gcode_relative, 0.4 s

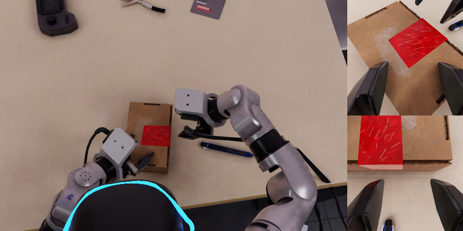R 316 -103 62, 10 63 -77, 98 -18 -2, 51. L 273 -4 65, 54 -64 -55, -76 -65 1, 56. Camera 23 -39 815, 39 -6 -92, -12 -99 1

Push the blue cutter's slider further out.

T1 G91 G1 X-14.3 Y-22.4 Z-7.4 A-0.7 B0.1 C-5.6 S33.4
T2 G91 G1 X-0.8 Y-0.8 Z-0.8 A0.0 B0.0 C-0.2 S56.5
